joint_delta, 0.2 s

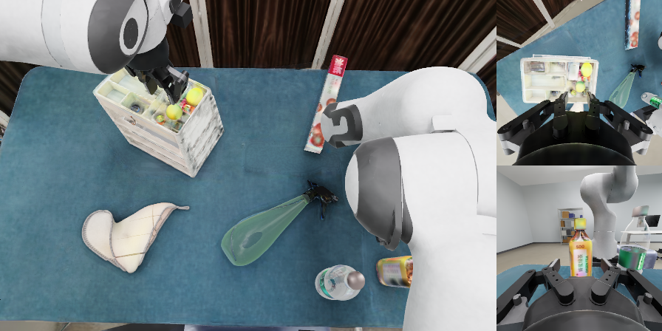R joints 9 47 -14 -107 -10 67 121, 291 -344 115, -99 -15 -5, -15 99 -2, 85. L joints 7 -4 -16 -123 -2 119 -28, 514 164 306, -1 -1 -100, -42 -91 1, 41. Camera 164 -11 855, 36 1 -93, 5 -100 1

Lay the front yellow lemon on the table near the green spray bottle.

R500496500503503493492500 L504509494509509504486501
